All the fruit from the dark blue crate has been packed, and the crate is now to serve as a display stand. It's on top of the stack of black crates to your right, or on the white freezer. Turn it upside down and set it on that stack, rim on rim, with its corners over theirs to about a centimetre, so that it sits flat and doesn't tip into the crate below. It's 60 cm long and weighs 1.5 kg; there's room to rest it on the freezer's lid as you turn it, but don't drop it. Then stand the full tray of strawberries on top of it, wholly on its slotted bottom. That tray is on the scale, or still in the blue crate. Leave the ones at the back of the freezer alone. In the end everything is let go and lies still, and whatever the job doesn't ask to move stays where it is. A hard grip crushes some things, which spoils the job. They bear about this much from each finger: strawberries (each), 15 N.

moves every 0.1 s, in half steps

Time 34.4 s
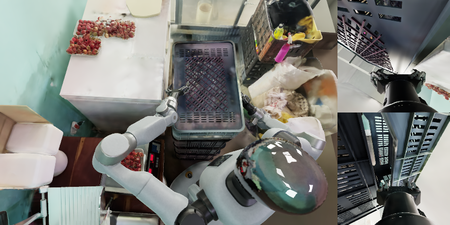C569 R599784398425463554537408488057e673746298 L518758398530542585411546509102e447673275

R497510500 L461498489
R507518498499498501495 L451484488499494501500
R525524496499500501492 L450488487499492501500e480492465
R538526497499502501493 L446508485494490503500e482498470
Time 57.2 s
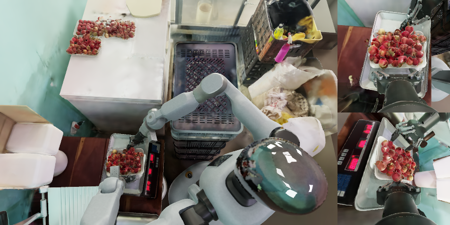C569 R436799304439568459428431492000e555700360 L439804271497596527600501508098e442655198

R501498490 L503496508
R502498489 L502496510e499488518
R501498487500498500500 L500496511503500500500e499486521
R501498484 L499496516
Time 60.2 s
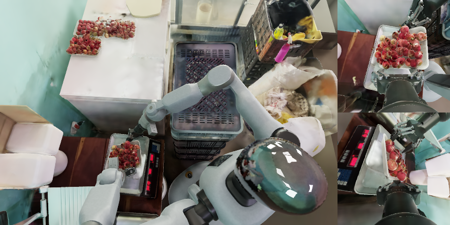C569 R437784311439568460429431491000e560691364 L441790278496596527599500515098e447641205

R502510483 L494506500503474503500
R505518483 L494510500503476503500e496504504
R505528483 L495520506504486501500e491510513
R505534480 L493528507
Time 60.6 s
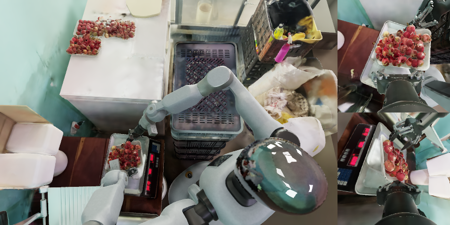C569 R437788310439568459429430492000e559693363 L442794276493596526596500527098e446643205

R503536481 L491528510
R505536486 L488526513
R504532487 L486524512
R504528487 L486520512
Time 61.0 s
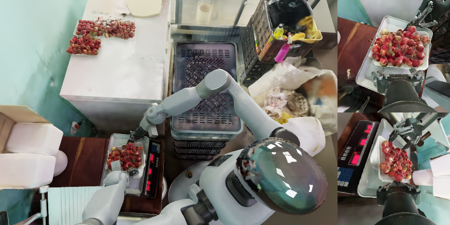C569 R437794310439568459429431491000e558697362 L442799276493596526596500527098e443648207

R502522489 L486514512
R502518489 L488512510
R503514494 L489508506
R501510501 L490504499
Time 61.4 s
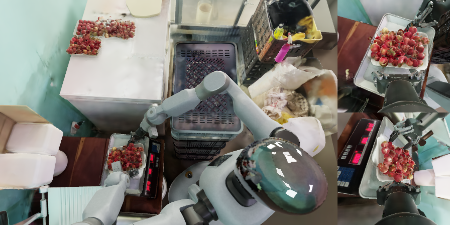C569 R437798310439568458429431491000e558700362 L441803276492596527596500527098e441651207

R500506508 L491502495503502503500
R499506516 L494502489
R490504520 L495500490500510500500
R483504522 L495502490499516499500
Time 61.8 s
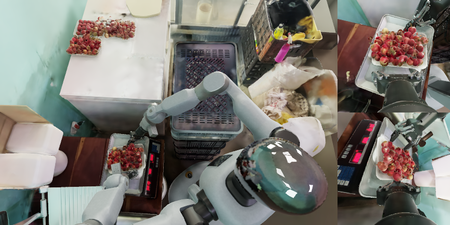C569 R436798310440567456429430491000e557700361 L440803275493595529598500522098e441650206

R483504522 L490502491499514501500
R489504517 L493502490499506501500
R489502515 L497502494499506499500
R488502510 L496502499499510499500
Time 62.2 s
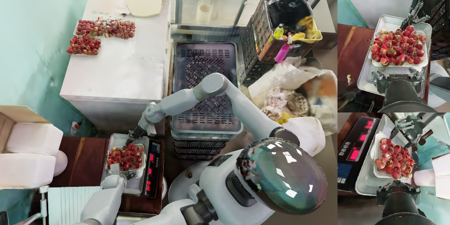C569 R434798311440567457429430491000e556701360 L439803274495595529599500515098e442649207

R485502511 L491502498499510501500
R486502512 L494502500499510501500
R486502515 L497502500497508500500
R491502513
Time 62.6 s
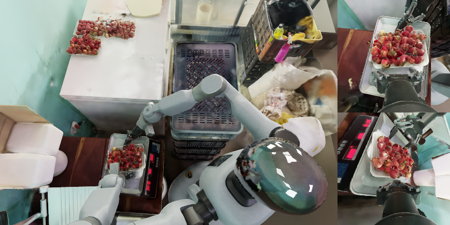C569 R432798312440567457429430491000e555703359 L438803275496596529600501510098e442649209

R495502512 L498502496
R498502511 L500502494
R498502511 L500502494
R498502511 L501502496
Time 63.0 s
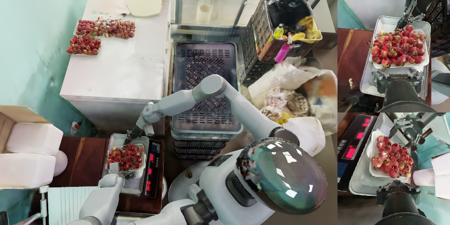C569 R432798312440567457429430491000e555703359 L438803275496596529600501509098e442649209

R499502510
R499502507
R500500503
R500500503
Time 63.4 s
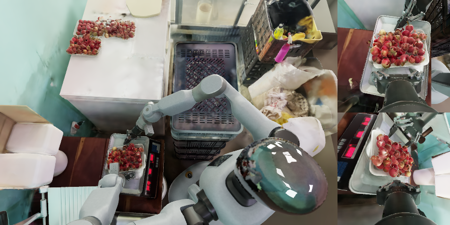C569 R431798313440567458429431491000e555704359 L438803275497596529600501509098e442649208

hold
hold
R497500489500494503500 L506500503513494501500
R493500475500488506500 L509500505526486502500
R493500475497492503500 L513502504517488499500
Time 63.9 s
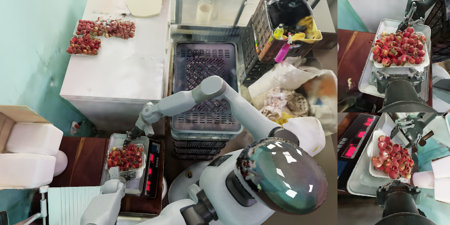C569 R431799310441567455431429487000e555706359 L438803275494593537599501514098e442651204

R496500483 L509500508504496498500
R500498489 L499496516
R502500489 L499500513
R502500486 L496500513
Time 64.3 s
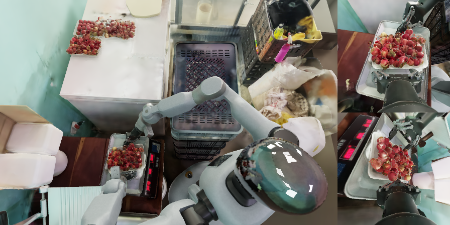C569 R431799309440566455431429488000e556708359 L439803277494592538599500515098e441652203

R503500481 L496500513
R503500479 L496498516
R505500474 L497496519
R503494476 L497490519
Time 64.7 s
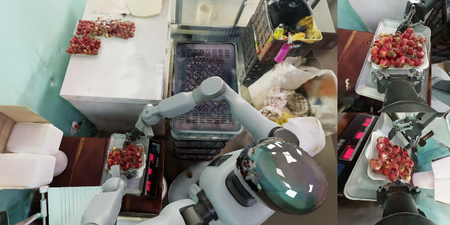C569 R431799309440567456430429488000e556708359 L439804277494593536599500515098e441652204

R505488477 L495484517
R505476477 L495472517
R502466477 L494462519
R503452481e499456507 L495450523
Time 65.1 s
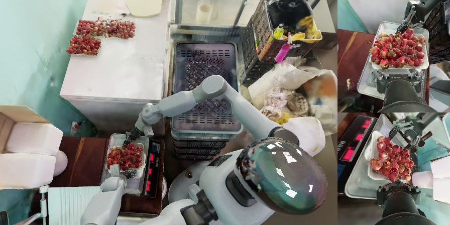C569 R431795309440567456430430488000e557705360 L439799278495593536599500515098e443649204

R507444487e502448510 L500442527
R514440497 L504438537506500503500
R521442501 L512438541
R515462492 L508460532
